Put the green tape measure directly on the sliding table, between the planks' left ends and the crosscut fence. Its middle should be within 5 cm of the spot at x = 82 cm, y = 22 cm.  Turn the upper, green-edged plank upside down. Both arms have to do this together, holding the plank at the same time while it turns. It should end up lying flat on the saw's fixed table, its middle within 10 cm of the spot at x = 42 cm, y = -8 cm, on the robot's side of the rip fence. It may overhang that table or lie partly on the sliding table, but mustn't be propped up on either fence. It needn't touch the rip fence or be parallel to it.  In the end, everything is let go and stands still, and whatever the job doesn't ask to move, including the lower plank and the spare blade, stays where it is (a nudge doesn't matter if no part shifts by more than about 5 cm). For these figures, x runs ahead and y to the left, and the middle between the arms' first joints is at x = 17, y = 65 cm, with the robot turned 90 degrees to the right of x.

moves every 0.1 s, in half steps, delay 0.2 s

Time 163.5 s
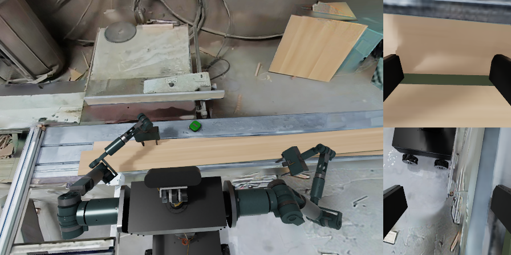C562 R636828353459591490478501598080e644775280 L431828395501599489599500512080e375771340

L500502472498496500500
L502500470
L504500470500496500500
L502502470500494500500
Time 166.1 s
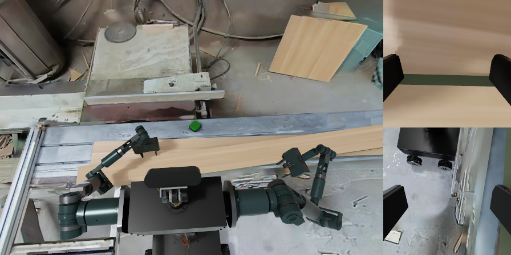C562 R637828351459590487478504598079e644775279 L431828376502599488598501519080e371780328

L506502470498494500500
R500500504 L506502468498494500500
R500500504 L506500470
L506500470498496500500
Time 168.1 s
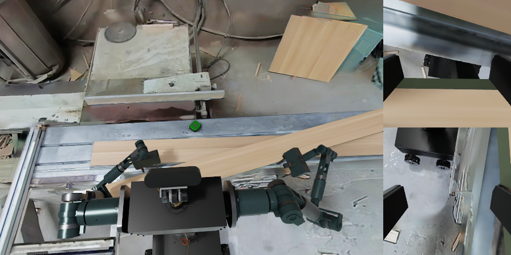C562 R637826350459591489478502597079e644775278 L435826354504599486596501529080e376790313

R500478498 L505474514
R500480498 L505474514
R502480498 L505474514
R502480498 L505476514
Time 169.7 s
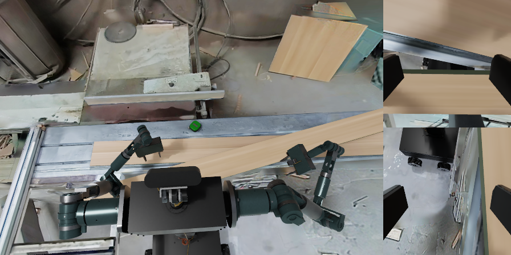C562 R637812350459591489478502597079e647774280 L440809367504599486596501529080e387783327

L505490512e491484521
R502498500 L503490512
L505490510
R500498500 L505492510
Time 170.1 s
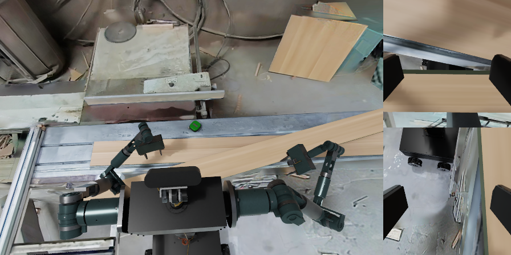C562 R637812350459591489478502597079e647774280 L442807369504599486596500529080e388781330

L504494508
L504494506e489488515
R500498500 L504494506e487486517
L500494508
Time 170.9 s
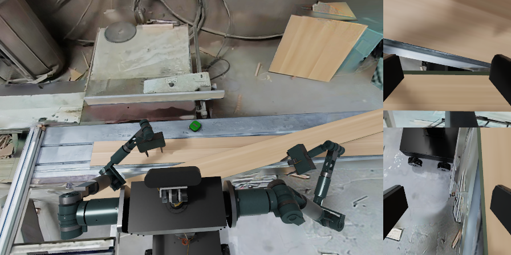C562 R637811350459591489478502597079e647773281 L443805372504599486596501529080e387778334

L502496504e487490511
L502498504e485488513
R500498500 L498498506500500500500
L500496504
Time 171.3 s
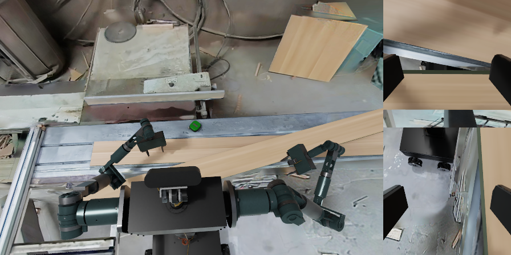C562 R637811350459590489478502598079e647773281 L444804373504599486596500529080e387776336

L502496504
L502496504
L502496504
L502496504
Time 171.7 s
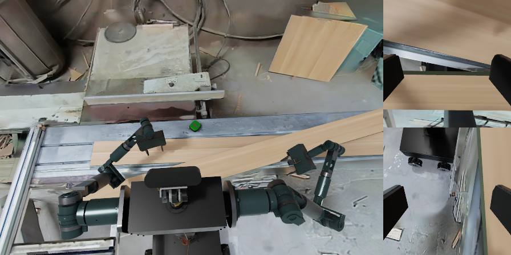C562 R637811350459591489478502598079e647773281 L444804373504599485596500529080e386775337

Le489490509
R500500502502500500500 Le487490509
hold
hold
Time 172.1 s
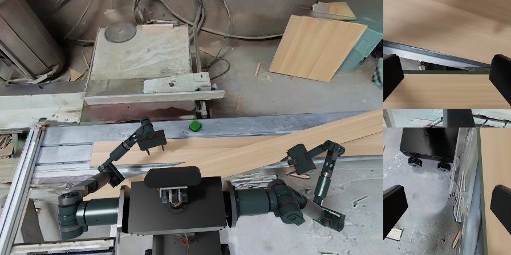C562 R637811350459591489478501598079e647773281 L445803374505599485596500529080e386774338

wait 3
L504504502e500500500
L517510513504504494500e502500500
L533518526509510488500e502502498
L546526537513514487500e506502498
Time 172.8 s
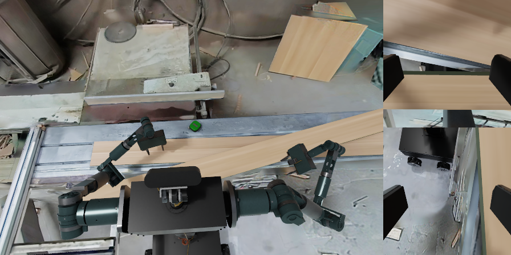C562 R637811350459591490478501598079e647773281 L447804375506599487596498528080e385774338

L559532550519518485500e508502498
L567534560525524481500e508502498
L570536568529530482500e506502498
L574536575533532484500e510502499
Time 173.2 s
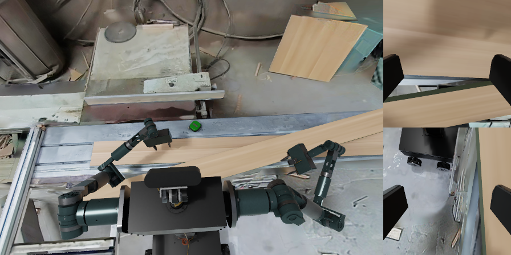C562 R637811350459591490478501598079e647773281 L459810386518598500598483513080e386774338

L573532579539534486500e510502499
L571526578543538489500e510504497
L570522576545540491500e510504497
L568516572545540493500e510502499
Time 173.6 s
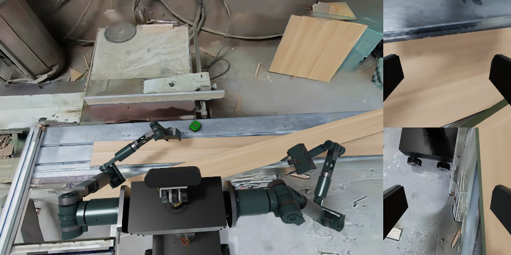C562 R637811350459591490478501598079e647773281 L475816404531592521594473480080e388775338

L564510564546538497500e510502499
L559504554544536499500e510502499
L554502541540534500500e508502498
L544500535536530502500e506502498
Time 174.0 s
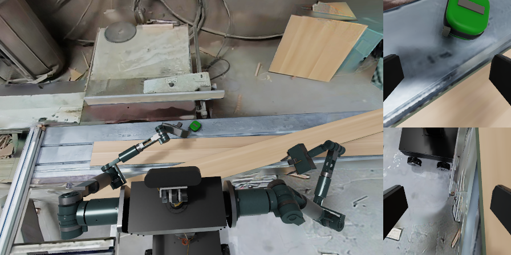C562 R637811350459591490478501598079e647773281 L489818418544580541582482446080e390775337

L537498524530524502500e506502498
L527498516522518501500e504502498
L516500507512510503500e502500498
L504500502e500500500
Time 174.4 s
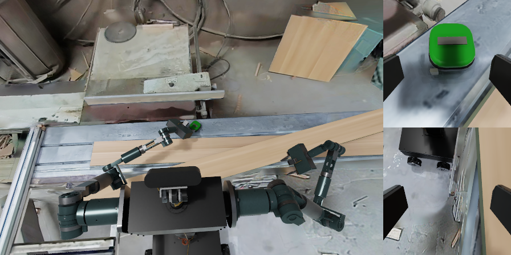C562 R637811350459591490478501598079e647773281 L497817424552570549570498429080e391776337

hold
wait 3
L508508504
L515516509500498500500
L517516511500496500500e539514480
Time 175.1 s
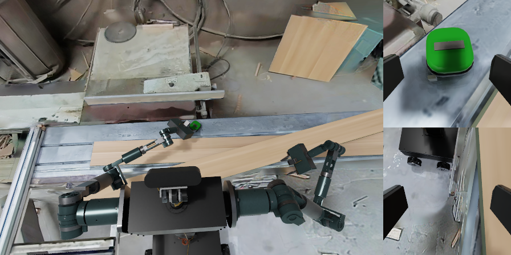C562 R637811350459591490478501598079e647773281 L498818425552570549569499428080e394776336

L515514511e539516476
L514516507500498498500
L512512507500496498500
L510510505
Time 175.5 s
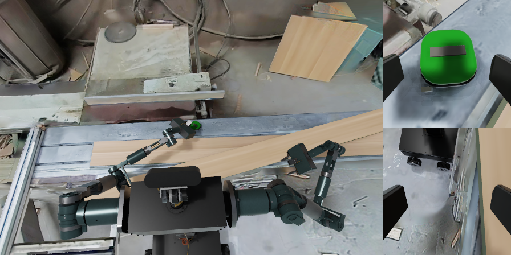C562 R637811350459591490478501598079e647773281 L502821427551569551571500429080e399777334

L508508504
L506508506
L506508508
L506508506
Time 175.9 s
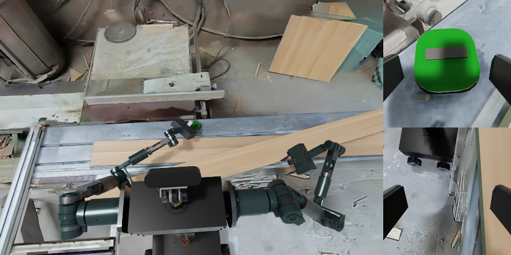C562 R637811350459591490478501598079e647773281 L503824428551569551572499430080e402777334

L506508504
L506506504
L504506506
L504504504
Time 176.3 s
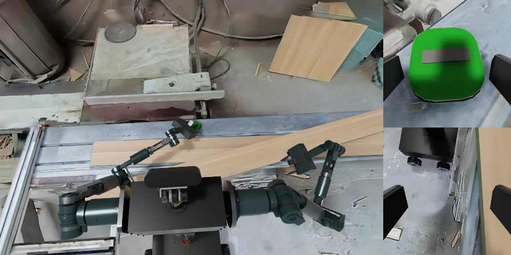C562 R637811350459591490478501598079e647773281 L504825429551569551572499430080e403776334

L504504504
L504504504
L502504504
L502504502
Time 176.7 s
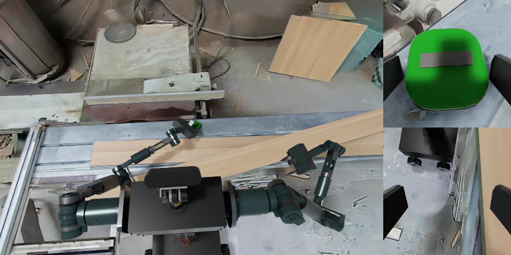C562 R637811350459591490478501598079e647773281 L505826430551569551572499430080e404776335

L502502502
L504502502
L502504502
L502504502
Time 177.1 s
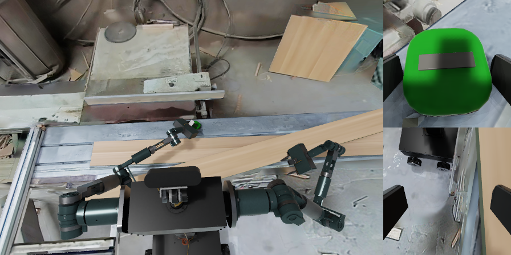C562 R637811350459591490478501598079e647773281 L506827431551569551572499430080e405775335

L502502504
L502502504
L502504502
L504504502
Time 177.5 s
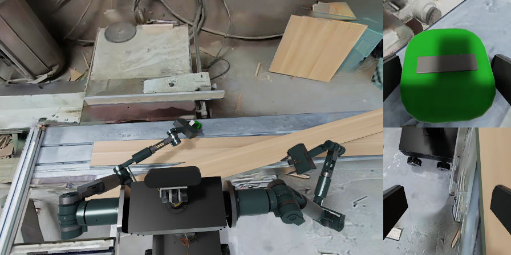C562 R637811350459591490478501598079e647773281 L506828431551569551572499430080e406775335

L502502502
hold
hold
hold
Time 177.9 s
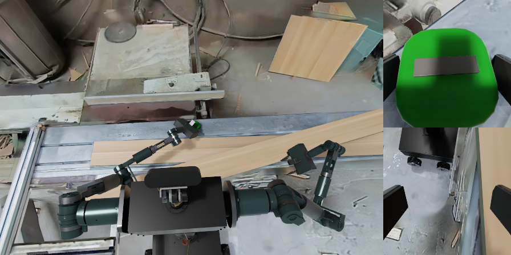C562 R637811350459591490478501598079e647773281 L507828431551569551572499430080e407775335

hold
L500500500500500500492
L500500500500500500492
L500500500500500502485
L500500500500500502485
L502498500500500500485
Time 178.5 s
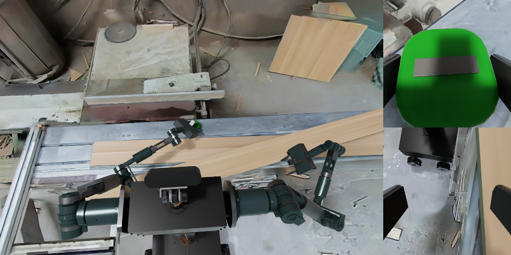C562 R637811350459591490478501598079e647773281 L506828432550570551572499430066e407774335

L500500500500500500485
L500500500500500500492
L500500500500500500492
L500488500500500500492
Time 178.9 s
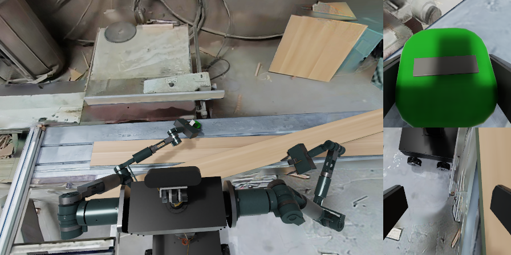C562 R637811350459591490478501598079e647773281 L506828432550570551572499430065e407774336

L500476500
L500470500
L502470502
L502470502
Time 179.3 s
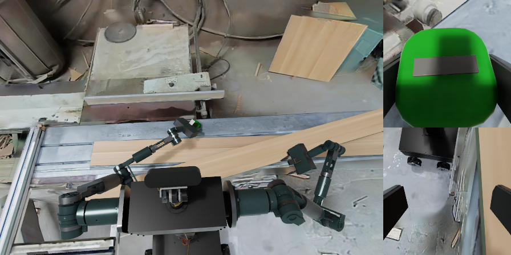C562 R637811350459591490478501598079e647773281 L506825431550570551572499431065e406774336

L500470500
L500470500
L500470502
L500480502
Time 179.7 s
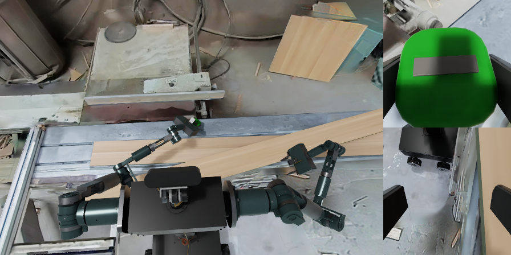C562 R637811350459591490478501598079e647773281 L506819431550570551572500430065e406773337

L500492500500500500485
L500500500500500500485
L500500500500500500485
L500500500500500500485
